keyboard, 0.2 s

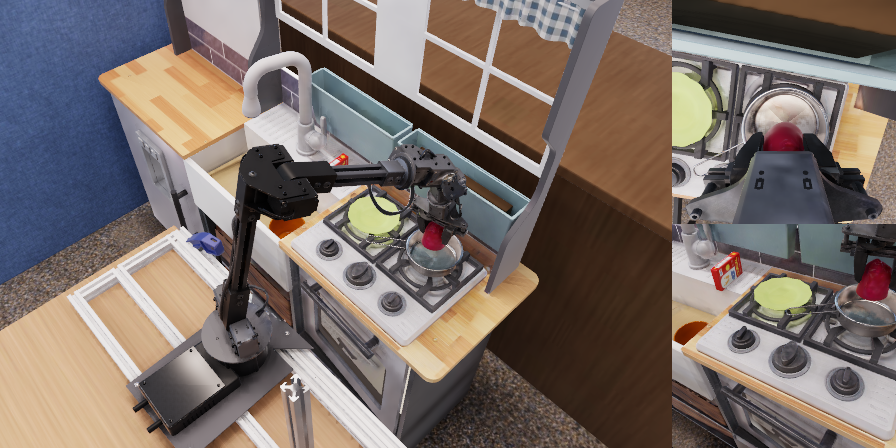R 166 725 614, 10 99 14, 80 0 -60, 35. Camera 825, 0 76 65, 100 0 0

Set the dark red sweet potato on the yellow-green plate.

> f2 x7
